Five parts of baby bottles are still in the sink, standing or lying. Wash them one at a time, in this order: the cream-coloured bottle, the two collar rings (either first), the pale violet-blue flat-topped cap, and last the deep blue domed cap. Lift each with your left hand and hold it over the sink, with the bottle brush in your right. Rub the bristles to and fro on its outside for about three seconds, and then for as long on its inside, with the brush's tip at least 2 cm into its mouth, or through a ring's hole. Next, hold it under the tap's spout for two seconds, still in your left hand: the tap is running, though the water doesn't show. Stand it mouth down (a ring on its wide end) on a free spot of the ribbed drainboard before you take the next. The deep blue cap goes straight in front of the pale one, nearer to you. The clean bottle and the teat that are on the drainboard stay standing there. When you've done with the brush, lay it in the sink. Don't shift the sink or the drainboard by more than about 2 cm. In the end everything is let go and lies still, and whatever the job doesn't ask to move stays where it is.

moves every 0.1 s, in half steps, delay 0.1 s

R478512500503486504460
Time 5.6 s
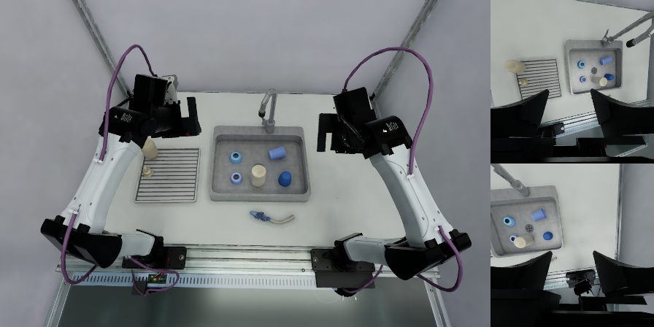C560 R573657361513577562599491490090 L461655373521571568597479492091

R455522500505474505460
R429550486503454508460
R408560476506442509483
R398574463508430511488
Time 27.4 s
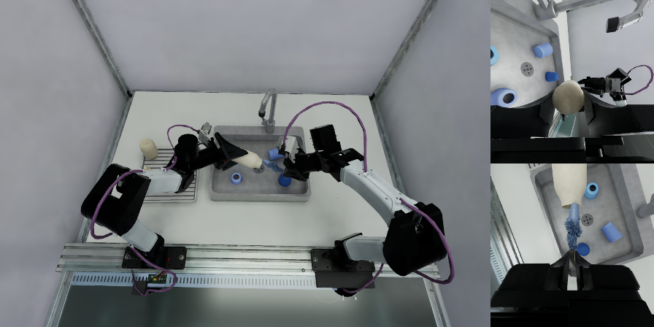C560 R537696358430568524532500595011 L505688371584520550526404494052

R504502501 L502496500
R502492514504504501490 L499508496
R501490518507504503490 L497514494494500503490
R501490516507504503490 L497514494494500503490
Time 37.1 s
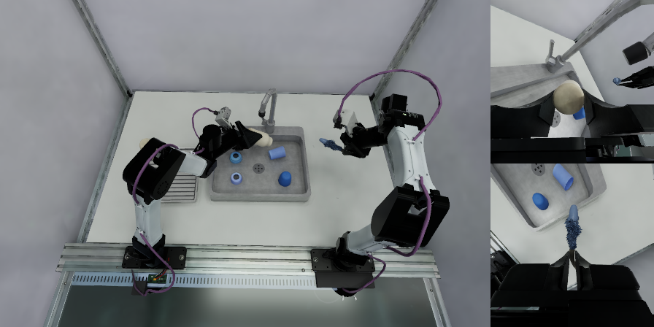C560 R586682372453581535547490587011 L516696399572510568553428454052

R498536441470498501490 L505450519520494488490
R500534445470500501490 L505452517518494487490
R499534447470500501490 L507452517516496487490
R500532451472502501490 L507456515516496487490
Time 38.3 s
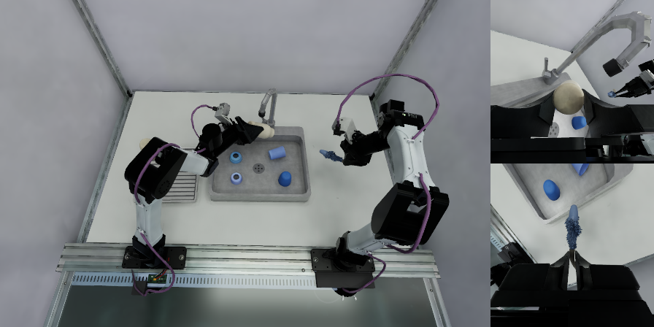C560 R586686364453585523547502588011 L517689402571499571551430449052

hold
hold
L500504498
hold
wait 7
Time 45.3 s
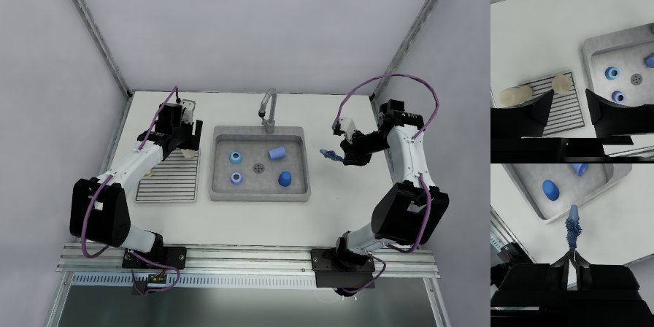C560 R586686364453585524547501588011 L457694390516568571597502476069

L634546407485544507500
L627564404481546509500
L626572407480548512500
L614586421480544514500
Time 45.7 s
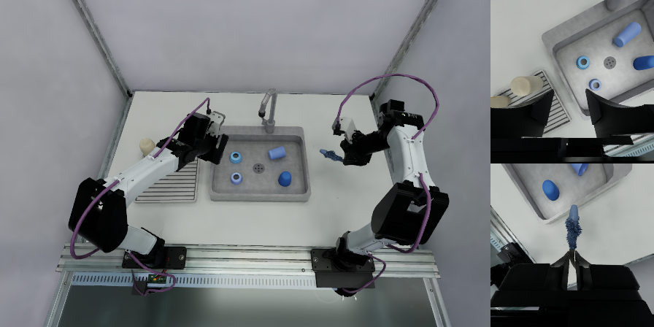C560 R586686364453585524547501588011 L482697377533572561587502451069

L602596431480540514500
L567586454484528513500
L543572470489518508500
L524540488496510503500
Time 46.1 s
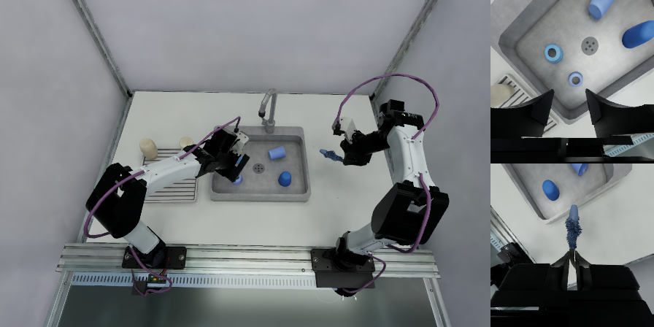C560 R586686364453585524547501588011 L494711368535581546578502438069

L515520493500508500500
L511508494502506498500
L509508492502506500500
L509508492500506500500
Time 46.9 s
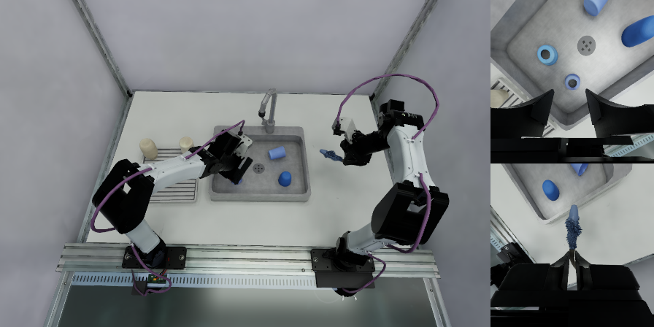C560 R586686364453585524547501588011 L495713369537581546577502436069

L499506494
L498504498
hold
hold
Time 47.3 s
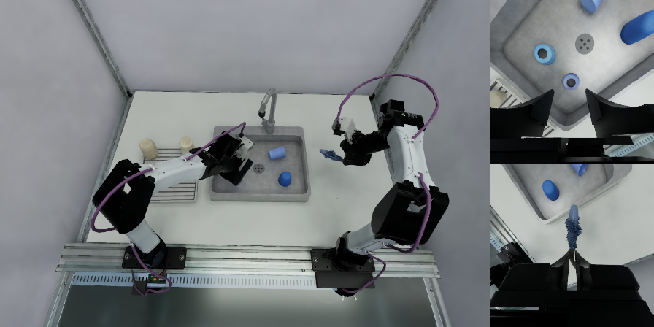C560 R586686364453585524547501588011 L495714368537581546576502435069

L510514508502500498500
L519526517505500495500
L519544517504500497500
L516554511
L512544508500498500500
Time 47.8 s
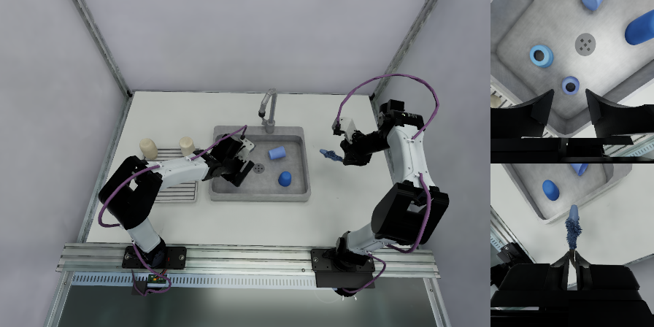C560 R586686364453585524547501588011 L497720369537581545576502435069

L510532508
L508512509
L506500509
L503496508
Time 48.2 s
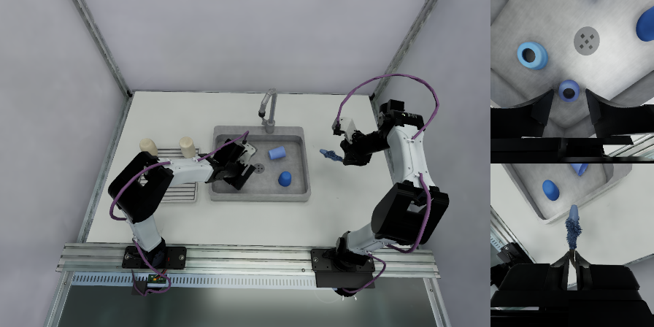C560 R586686364453585524547502588011 L498725369537582545576502434069

L503494506
L501496504
L500496502
L500496502
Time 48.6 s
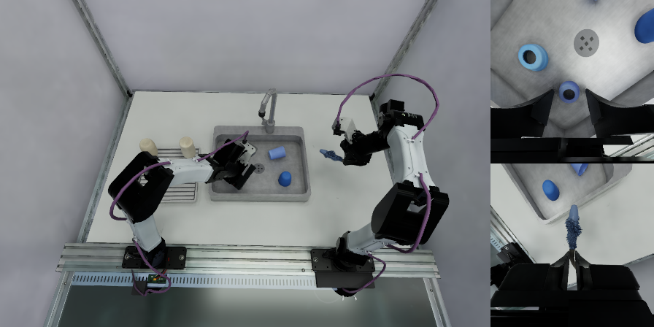C560 R586686364453585524547502588011 L498725369537581545576502435069

L498498502
hold
hold
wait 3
L498498502500500502460
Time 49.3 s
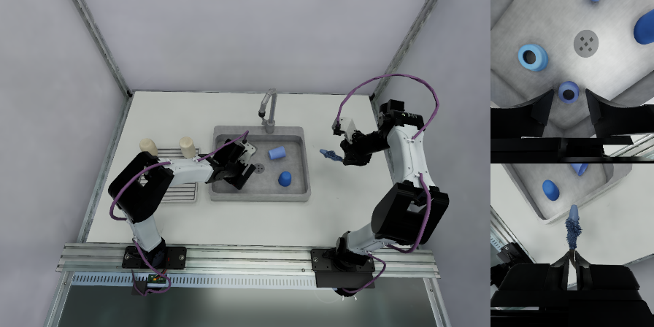C560 R586686364453585524547502588011 L498725369537581545576501435069

L498498502500500502460
L498498502500500502460
L500498502500500502460
L500498500500500500460
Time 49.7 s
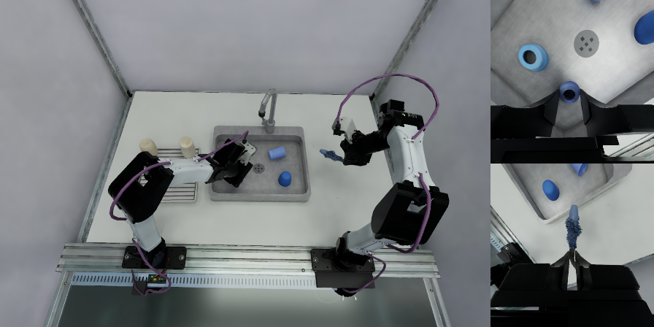C560 R586686364453585524547502588011 L498725369537581545576502435043

L500498500498500500460
L508478499497500496490
L513456496494498491490
L533420504496492468490
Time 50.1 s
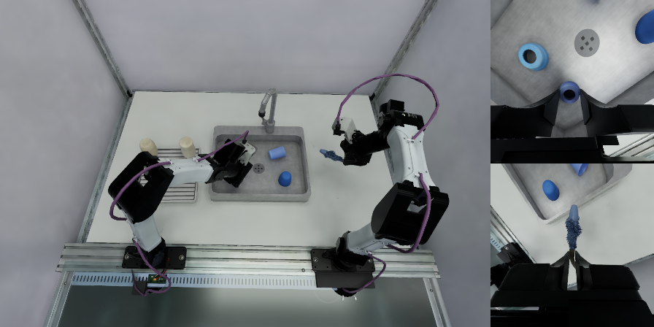C560 R586686364453585524547502588011 L498725369536582545576502435043

L553388515500486445490
L562372519500482421490
L565370523499480405490
R480500524511502504490 L554388519492482396490
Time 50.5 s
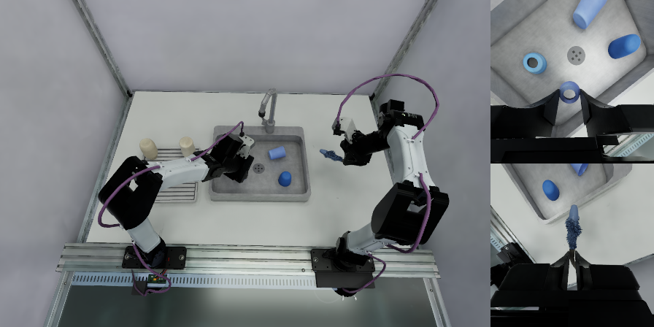C560 R586686364453585524547502588011 L505711371553570548579481442043

R458500548522506510490 L548404508485486395490
R417504559527500517490 L553406501479496392490
R384502565534494522490 L557396498477502390490
R362502561533490527490 L559392502475510395490
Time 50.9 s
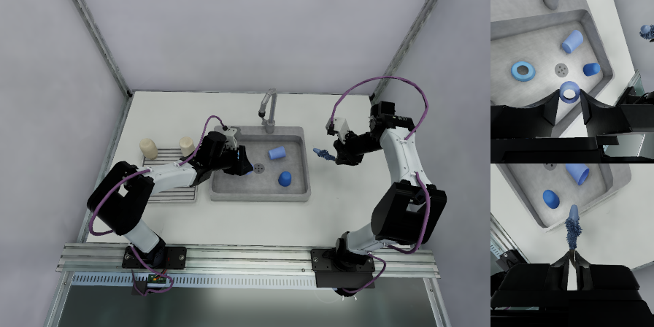C560 R579690367449582526546501589011 L509705371571551549570447453043

R354506556530488531490 L557404500470518402490
R366510546521490529490 L553428503469524418490
R379512540514492524490 L547442502471526430490
R407500535511496518490 L538450506480524447490
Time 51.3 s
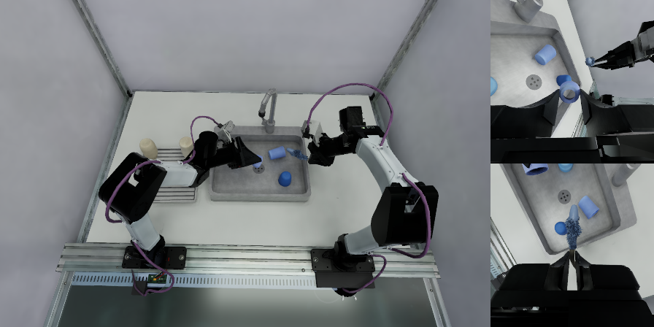C560 R555695371436572525537501593011 L518697372589523540538414466043

R427494533508498513490 L535446512491520459490
R458490528508500509490 L521442513503514471490
R478488524509502505490 L510448510508510478490
R490486522509502505490 L501462506508506486490
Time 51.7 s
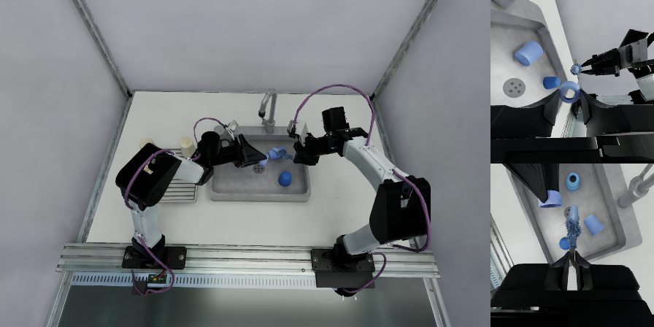C560 R547697372432570524535502594011 L522695373593514534524407471043

R494486521511502502490 L499474506508506490490
R493488519509502503490 L499480506507504493490
R493488517509500503490 L497482509507504495490
R495488515509500503490 L497484509507502495490
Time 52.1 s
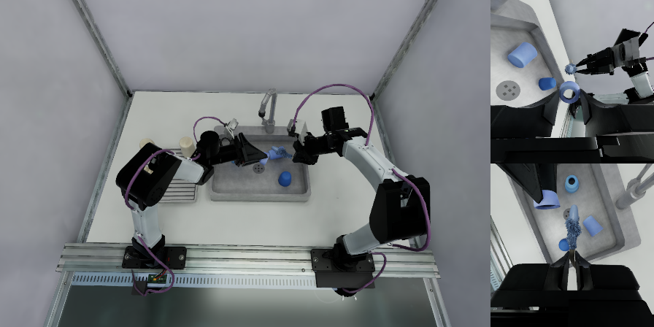C560 R546696373432569525536502593011 L522692373594510532520407470043

R496490511506500501490 L499488506506502497490
R497492509 L500496500
R499494504
R501496504
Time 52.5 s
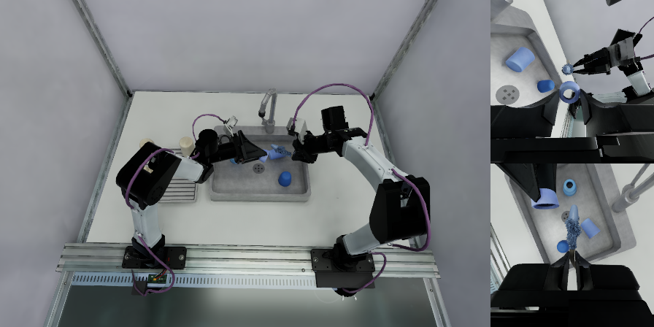C560 R546695374431568527536500593011 L522690374595507531518407467043

R500496502
R500496502
R500496502
R500496502
R500496502
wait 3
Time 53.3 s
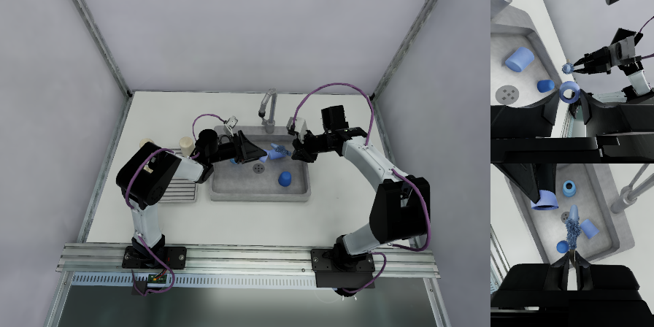C560 R545695375431568527536499593011 L522690374595507531518407467043

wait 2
R473492499502492500490
R444482496506482501490
R433482500506480501490
R439490501504482499490
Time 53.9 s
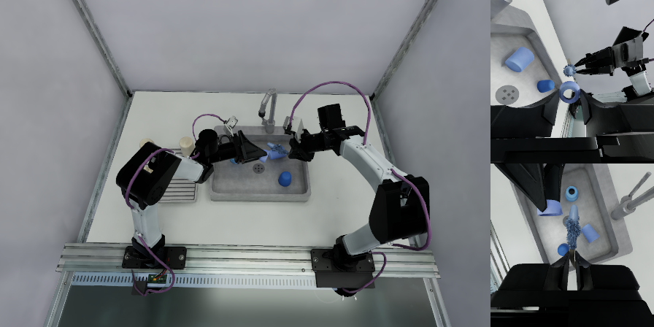C560 R539692374429566524529496596011 L522690374595507531518407467043

R451496511502486500490
R452498515500486500490
R471502507500492500490
R496506499498498498490
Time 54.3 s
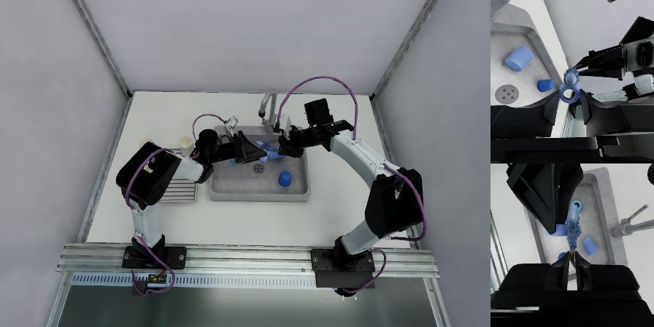C560 R532690377427566521523495597011 L522690373595507531518407467043

R532514484496508499490
R552520474493512497490
R548520473493512497490
R538516475493508497490
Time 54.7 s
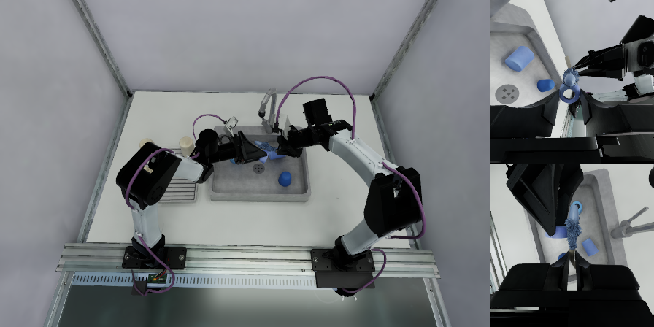C560 R534691376428566522525495597011 L522691373595508531518407467043

R500506490496498499490
R474502501498492500490
R468500504498490500490
R467500506500490500490
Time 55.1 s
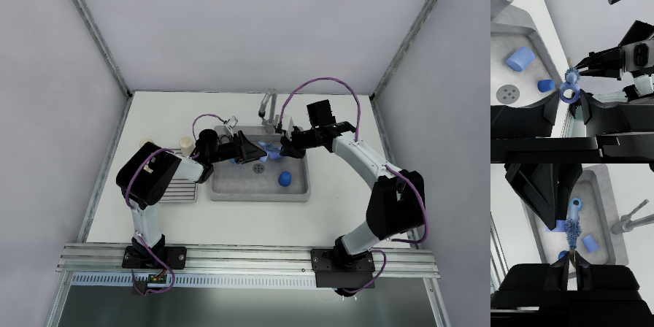C560 R533691377428566521524494597011 L522691374595508531518407467043

R499508494496498499490
R530514485494506499490
R546520476493510497490
R553524468491512497490
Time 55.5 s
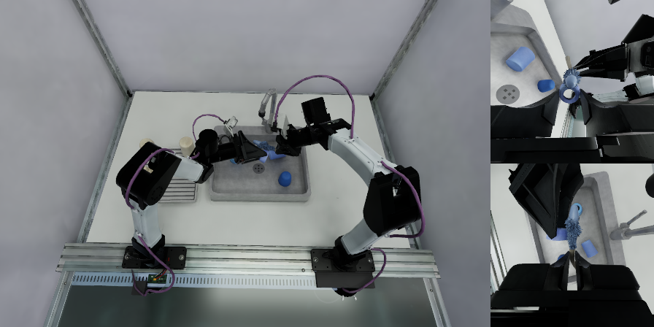C560 R532691377428566521523495597011 L522691374595508531518407467043

R532514476494506499490
R502504489498500498490
R474500501500492500490
R457494508500488500490
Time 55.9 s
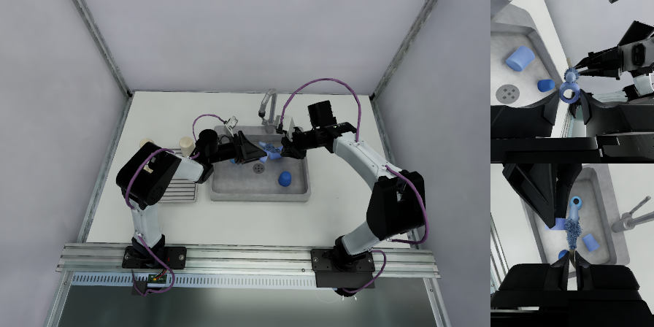C560 R535691376428566522525495597011 L522691373595508531518407467043

R470498505500492500490
R494506499498498498490
R534516484494508499490
R554522474491514497490
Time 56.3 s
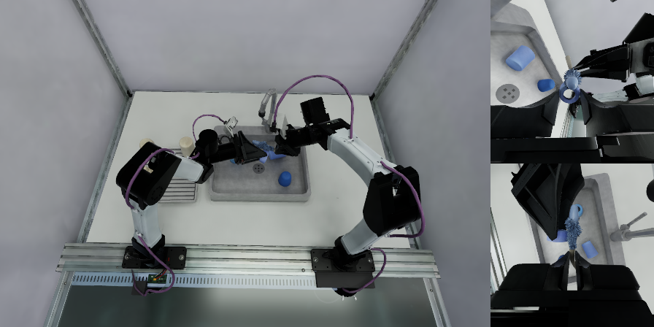C560 R530690377427565520521494598011 L522691373595508531518407467043

R552522473491512497490
R539516477494508499490
R499504492498498500490
R472500501500492500490
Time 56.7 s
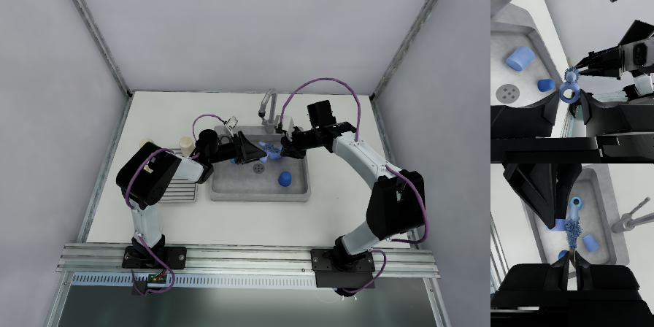C560 R535691376428566522526495597011 L522691373595508531518407467043

R466498504500490500490
R465496508500490500490
R497506496498498498490
R530516487494506499490
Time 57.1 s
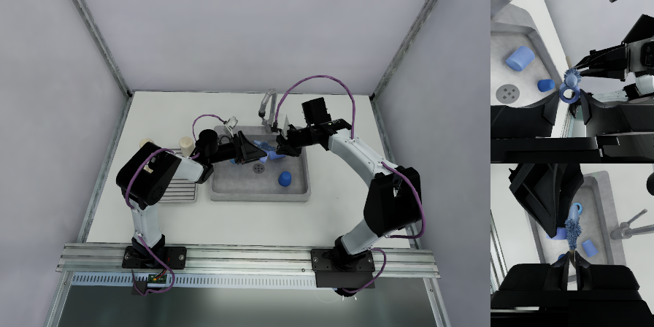C560 R531690377427565520522494597011 L522691373595508531518407467043

R549520477493512497490
R557524468491514497490
R569522465494518499490
R576520468494520499490
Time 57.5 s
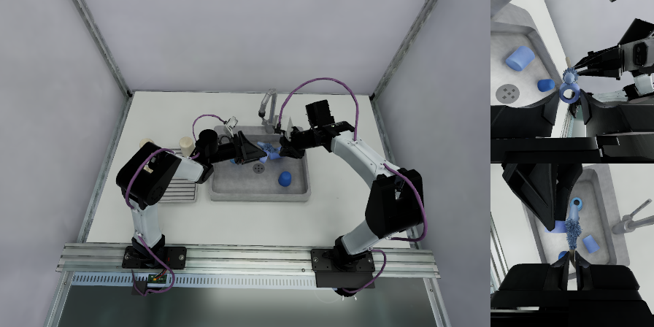C560 R536692375429566523526496596011 L522691373595508531518407467043

R577526462492520499490
R570528457492520499490
R543530442492510499490
R518528432492502499490
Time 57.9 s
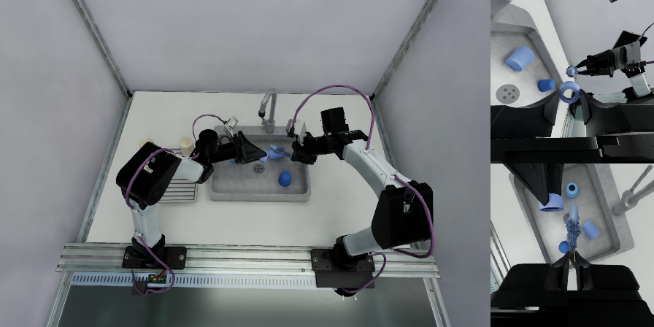C560 R546695371431567528536498593011 L522691373595508531518407467043

R492520445494494499490
R476518456494488499490
R460510479494484499490
R452506494496484499490
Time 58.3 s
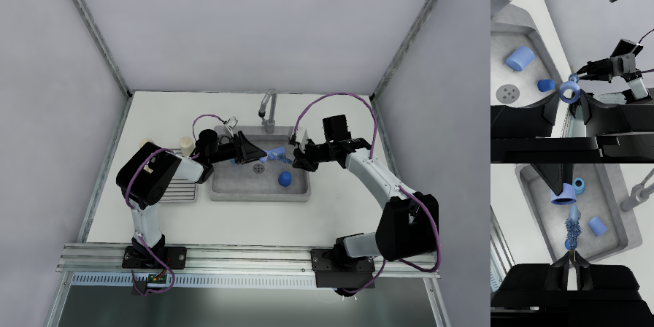C560 R543695365430567525532497595011 L522691373595508531518407467043

R468506502496488499490
R484504503496494499490
R500504498
R503504495
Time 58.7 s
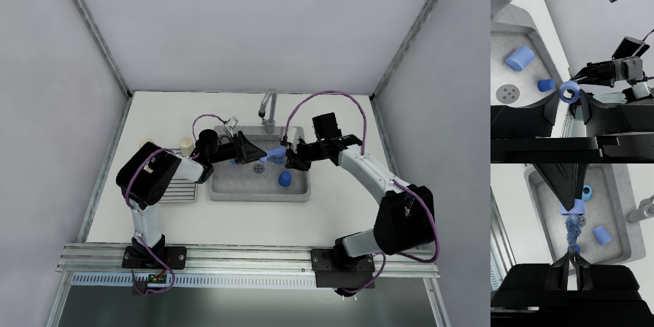C560 R539695366429567521527498596011 L522691373595508531518407467043

R503506495
R503506495
R503506495
R502504498
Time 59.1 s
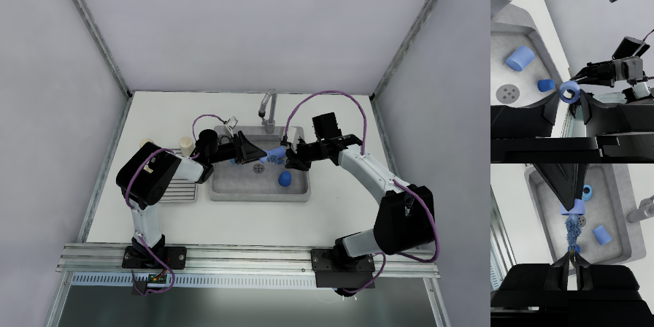C560 R539695366429568520527499596011 L522691373595508531518407467043

R502502498
hold
hold
hold
